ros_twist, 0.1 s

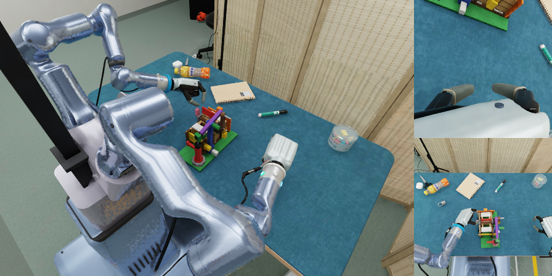R 378 -322 165, 29 50 -82, 89 18 42, 25, tips -6 72 133, -4 121 140, -12 86 85, -30 85 81, -49 91 78. L 399 13 172, 0 -76 -65, 100 5 -7, 18, tips -8 73 133, -6 117 140, 5 86 86, 23 87 81, 41 93 79. Camera -130 -521 780, 49 47 -73, 68 -73 0

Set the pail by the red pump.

right_twist: {linear: {x: -0.003, y: 0.003, z: -0.001}, angular: {x: 0.00, y: 0.00, z: 0.00}}
right_gripper: {position: 0.030}
right_thumb: {thumb_x: 0.000, thumb_y: 0.000, thumb_z: 0.000}
right_index: {index_x: 0.000, index_y: 0.000, index_z: 0.000}
right_middle: {middle_x: 0.000, middle_y: 0.000, middle_z: 0.000}
right_ring: {ring_x: 0.000, ring_y: 0.000, ring_z: 0.000}
right_little: {little_x: 0.000, little_y: 0.000, little_z: 0.000}
left_twist: {linear: {x: 0.051, y: 0.099, z: 0.003}, angular: {x: 0.20, y: 0.03, z: 0.16}}
left_gripper: {position: 0.025}
left_thumb: {thumb_x: 0.000, thumb_y: 0.000, thumb_z: 0.000}
left_index: {index_x: 0.000, index_y: 0.000, index_z: 0.000}
left_middle: {middle_x: 0.000, middle_y: 0.000, middle_z: 0.000}
left_ring: {ring_x: 0.000, ring_y: 0.000, ring_z: 0.000}
left_little: {little_x: 0.000, little_y: 0.000, little_z: 0.000}
